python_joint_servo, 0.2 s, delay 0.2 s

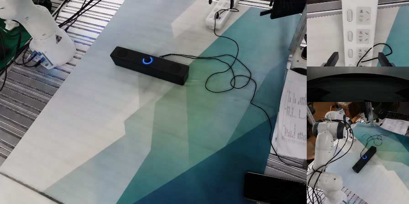R joints 22 46 17 -85 -16 129 4, 587 412 67, 0 -1 -100, 100 -9 0, 80. Camera 850 -445 779, -37 40 -84, 88 45 -17
arm.servo_j([0.381, 0.801, 0.296, -1.479, -0.285, 2.243, 0.067])
arm.gripper.move(0.080)

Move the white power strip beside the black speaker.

arm.servo_j([0.439, 0.907, 0.279, -1.350, -0.282, 2.225, 0.094])
arm.gripper.move(0.081)
